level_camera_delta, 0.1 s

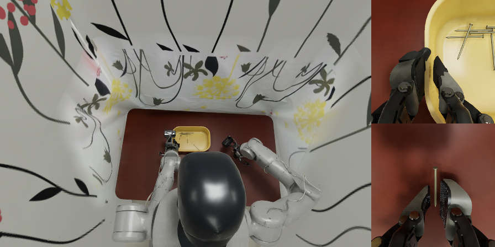R 331 1321 304, -13 98 12, 68 0 73, 11. L -72 1282 380, -2 68 74, 100 3 0, 3. Camera 1332, 1 93 36, 100 -1 0

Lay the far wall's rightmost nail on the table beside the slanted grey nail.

R496477501500499500499 L500500500500500500497
